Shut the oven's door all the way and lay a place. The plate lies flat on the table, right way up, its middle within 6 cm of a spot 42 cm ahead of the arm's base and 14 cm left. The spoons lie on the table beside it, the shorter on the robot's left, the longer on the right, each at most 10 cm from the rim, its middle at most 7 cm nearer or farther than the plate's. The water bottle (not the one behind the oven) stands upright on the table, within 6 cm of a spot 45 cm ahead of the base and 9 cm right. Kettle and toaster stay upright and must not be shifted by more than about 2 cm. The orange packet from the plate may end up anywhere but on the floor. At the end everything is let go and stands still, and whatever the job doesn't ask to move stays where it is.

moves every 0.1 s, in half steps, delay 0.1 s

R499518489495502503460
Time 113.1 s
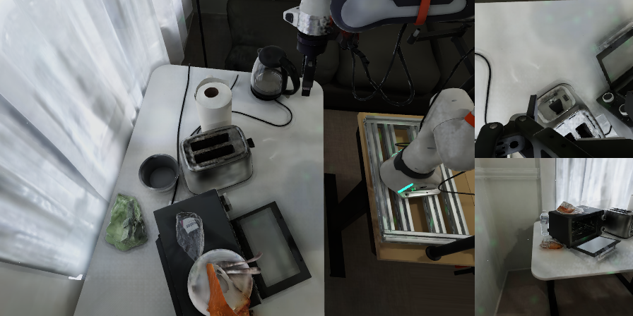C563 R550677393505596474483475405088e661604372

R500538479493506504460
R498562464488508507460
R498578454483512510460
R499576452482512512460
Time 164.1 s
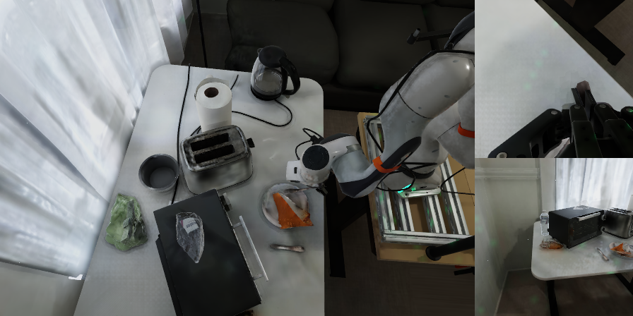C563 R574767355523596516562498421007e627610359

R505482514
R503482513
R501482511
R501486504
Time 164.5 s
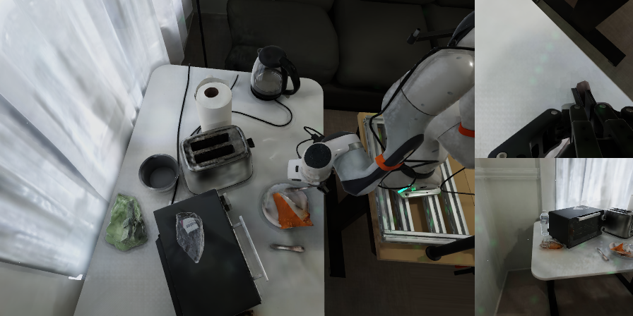C563 R575766356522596516562499422007e629609360

R500490500
hold
hold
R499506498
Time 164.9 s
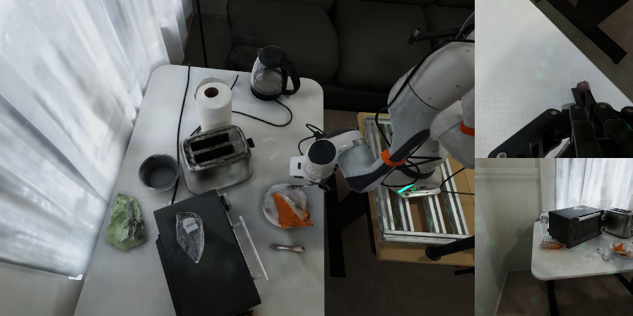C563 R575764357521597516562500421007e632608362

R498506499
R496506499
R496506499
R496506499
R496506499
R496506499
R496506499
R494504498
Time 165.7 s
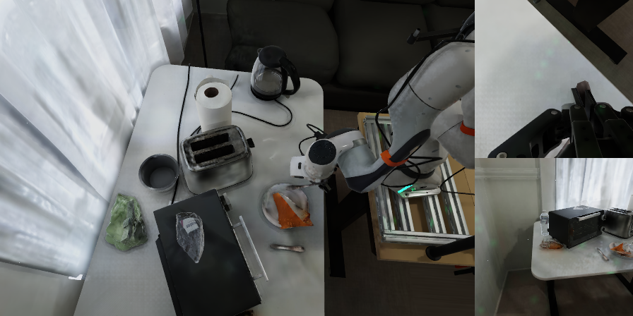C563 R575764357521596516561500421007e632608362

R494502498
R496500499
hold
hold
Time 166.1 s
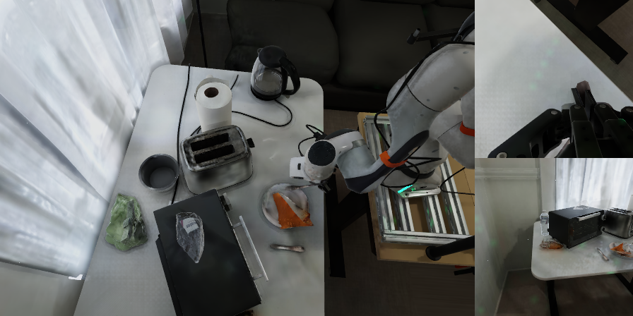C563 R575765357521596516562500421007e631608361

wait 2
R495500505499506502493
R489500511499512504493
R478502521498522506493
R471502529500530508493
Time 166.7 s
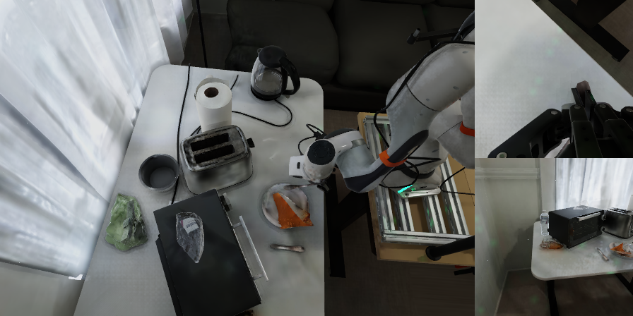C563 R574765357520597516559501419007e631608361

R463504537497538510493
R457506542497542512493
R458518546497538512493
R462528546495532509493
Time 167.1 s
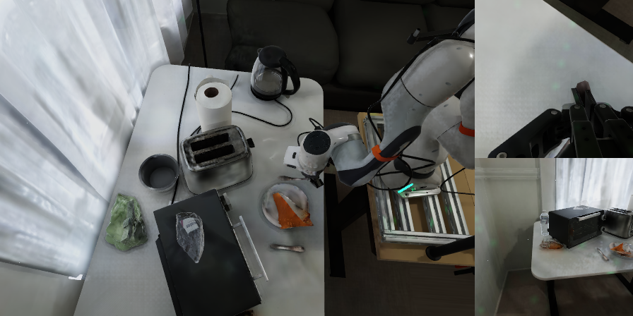C563 R568765363517598513545504411007e629609362

R470532540496524505493
R479536531498516501493
R485536523498508499493
R489534516
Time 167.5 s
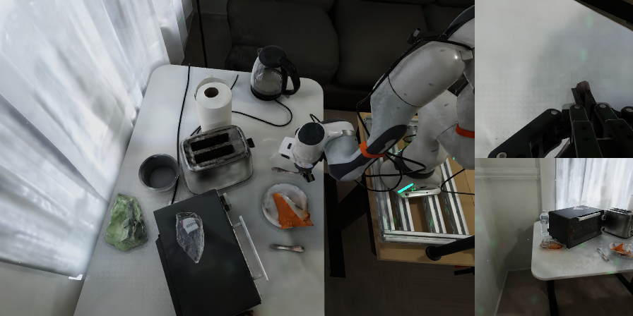C563 R564769368514598511534506406007e624611362

R492530512
R495520509
R496518505
R498518501
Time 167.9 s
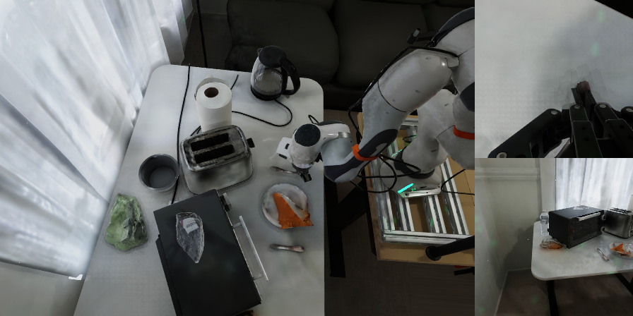C563 R563772370515598512532507405007e620613360

R498520499
R501520498
R501516498
R501512498
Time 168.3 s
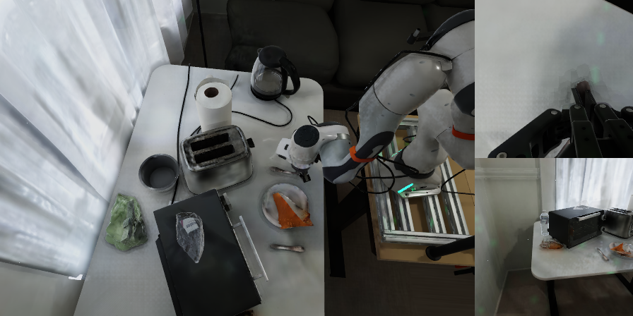C563 R563775371515598512532507405007e618614360

R499506498494498500493
R499504498494498500493
R501502498494498500517
R501502496494498498517
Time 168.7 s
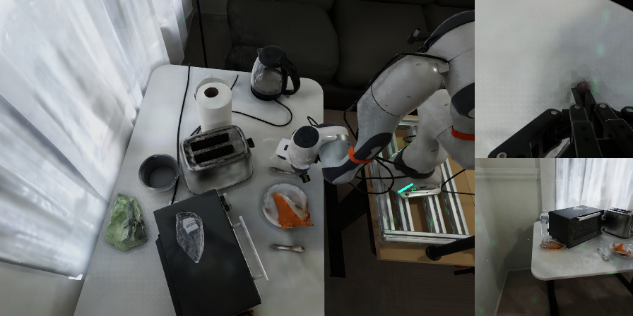C563 R563776371514598512532507405007e617615359

R501502498496498499516
R501500498496500499508
hold
hold
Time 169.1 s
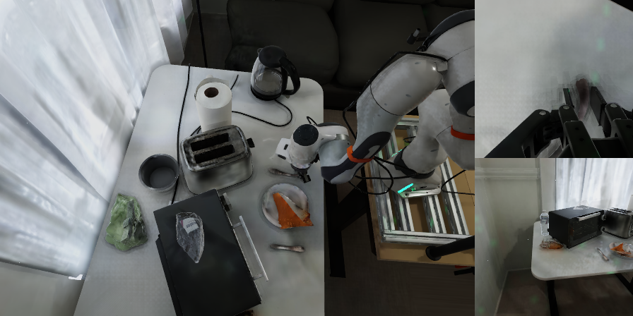C563 R563776371515598510532504405024e616615360

hold
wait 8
R502478501
R501458502
R490426520501508502536
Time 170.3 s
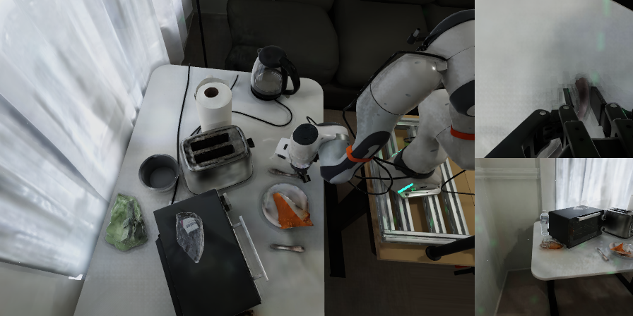C563 R562775370515598509532504405024e617614361

R481398538503518505536
R469390566504530509533
R460392584503540511524
R456402598505548514516
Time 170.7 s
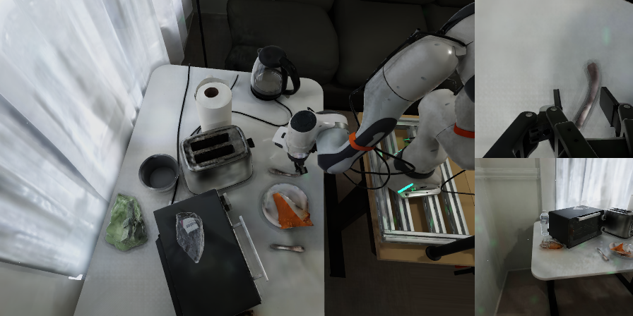C563 R558765376513599508523504403048e624611364

R454412606505550512508
R454418608507552512500
R452420607508552510500
R450420605508552510500
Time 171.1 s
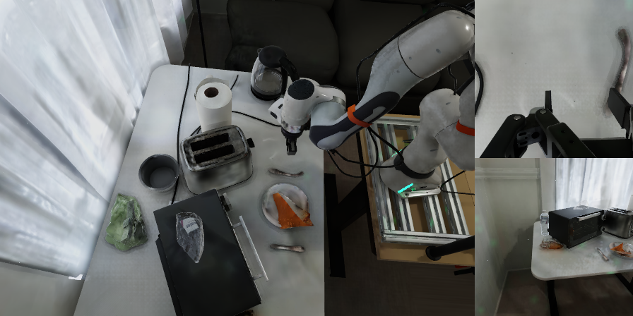C563 R549752391507600505498505400060e631608370

R450420605506552510500
R450420606506552510500
R450422606506552510500
R448422604504554509500
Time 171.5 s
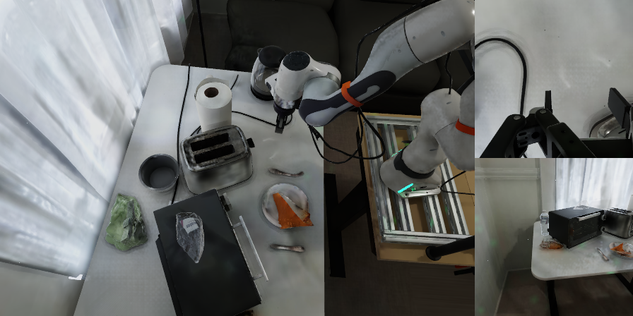C563 R540741407502600506473507404060e632608373

R445424601503554511500
R441428600503554511500
R438432603504554509500
R437446593502550507500
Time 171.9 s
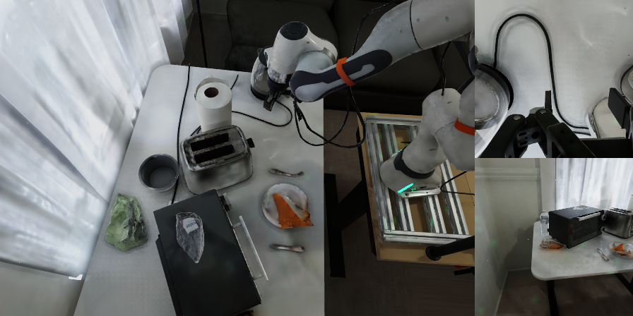C563 R532728422495600507450504414060e632608375

R435458586503544505500
R433466577503540503500
R425476568504534501500
R418480564504532501500
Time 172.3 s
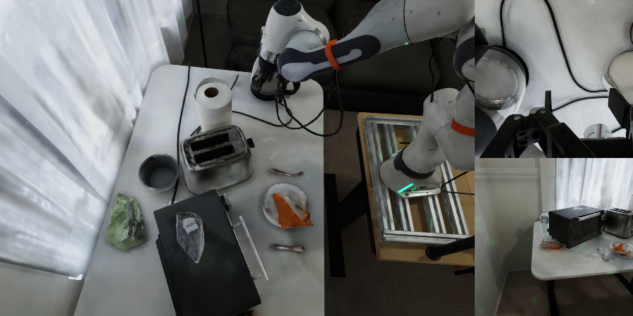C563 R523720434491599508433500425060e627610375

R415484561504530501500
R408490555504526499500
R403496550504522499500
R400500547503520497500
